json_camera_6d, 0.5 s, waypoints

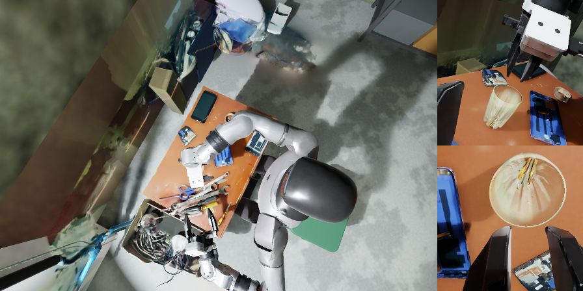R -87 71 822, -1 20 98, -99 17 -4, 20. L -70 228 710, -25 -95 21, 91 -30 -29, 77. Camera 933, 0 -21 -98
{"right": {"position": [-0.087, 0.071, 0.822], "rotation": [0.172, 0.966, -0.192, -0.985, 0.167, -0.042], "gripper": 0.020}, "left": {"position": [-0.070, 0.228, 0.710], "rotation": [-0.333, -0.116, -0.936, 0.909, -0.302, -0.286], "gripper": 0.077}}

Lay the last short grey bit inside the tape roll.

{"right": {"position": [-0.029, -0.004, 0.897], "rotation": [0.443, 0.890, -0.106, -0.896, 0.434, -0.095], "gripper": 0.021}, "left": {"position": [-0.070, 0.228, 0.710], "rotation": [-0.333, -0.116, -0.936, 0.910, -0.301, -0.287], "gripper": 0.078}}
